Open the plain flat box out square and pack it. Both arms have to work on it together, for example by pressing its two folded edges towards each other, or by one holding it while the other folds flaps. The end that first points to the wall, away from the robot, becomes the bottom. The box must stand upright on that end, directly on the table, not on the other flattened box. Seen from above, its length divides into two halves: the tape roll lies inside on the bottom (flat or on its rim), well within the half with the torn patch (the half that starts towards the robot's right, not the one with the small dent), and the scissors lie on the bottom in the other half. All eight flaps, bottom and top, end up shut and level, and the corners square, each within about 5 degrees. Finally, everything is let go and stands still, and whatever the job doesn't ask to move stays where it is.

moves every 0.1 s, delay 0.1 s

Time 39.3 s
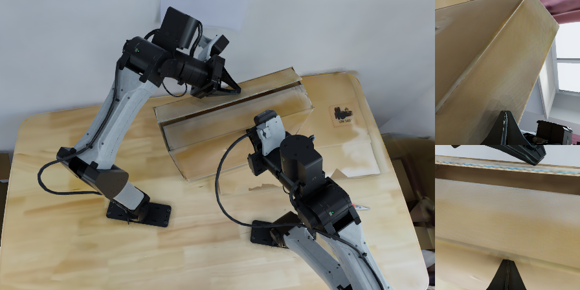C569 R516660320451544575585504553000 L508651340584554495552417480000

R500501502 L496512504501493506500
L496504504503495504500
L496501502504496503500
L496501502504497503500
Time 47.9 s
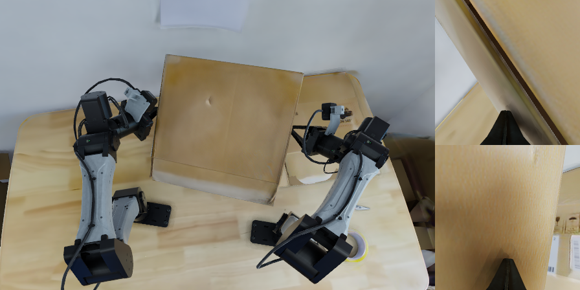C569 R546684331429539559562573527000 L453689349561549562571501429000

R483507495479505522500 L523479484483504475500
R483507495479506522500 L524477484483503475500
R483507495479506521500 L524478485483503476500
R483507494479506521500 L524478485483502476500
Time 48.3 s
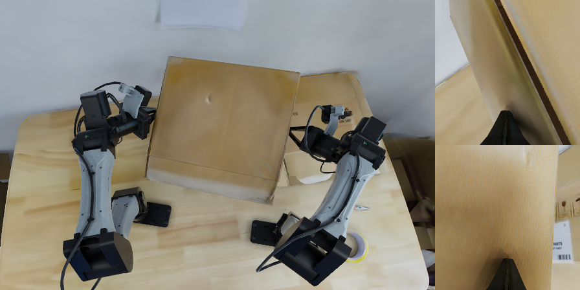C569 R544685330430541559554584507000 L453690348562553558577476440000

R482507494479506522500 L523479486483502476500
R481507494480506522500 L522479486483502476500
R480506493480505523500 L522478486483501475500
R480506493479505523500 L523477487483501475500
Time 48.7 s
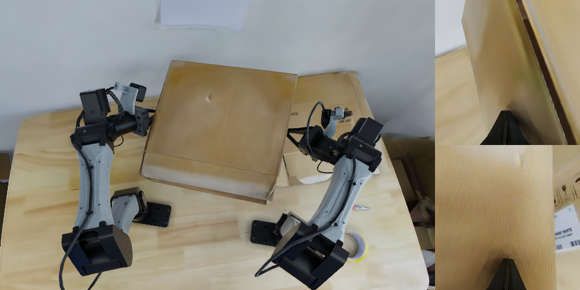C569 R543687329431542559543589486000 L452692348561557555579457457000

R481506493479505523500 L524476487483501474500
R480506493479505522500 L524476488482501474500
R480505493480506522500 L524475487483500474500
R480504493480506522500 L525473488483499474500
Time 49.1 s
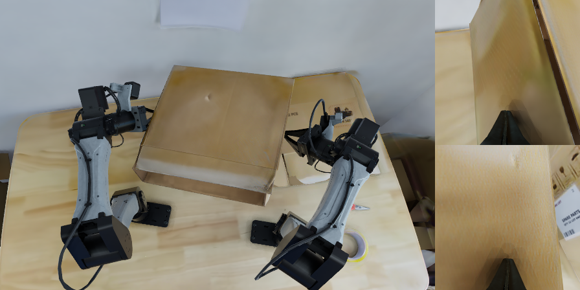C569 R541688329432544558529590466000 L451694348561560551577441478000

R480504493480506522500 L525473488483499474500
R479504493480506523500 L525473488483498474500
R479503493480505523500 L525474489483498475500
R479503492480505523500 L525474489483497475500
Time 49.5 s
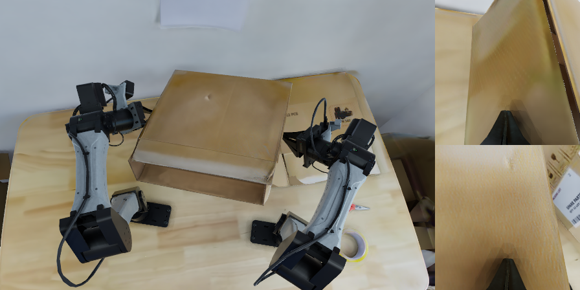C569 R540688328433546559513585448000 L450694347561563548572430501000

R478502492480505523500 L524474490482497474500
R478501492480505523500 L524474489482497474500
R478501492480505524500 L524474490482497474500
R478501492480505524500 L525473491483496474500
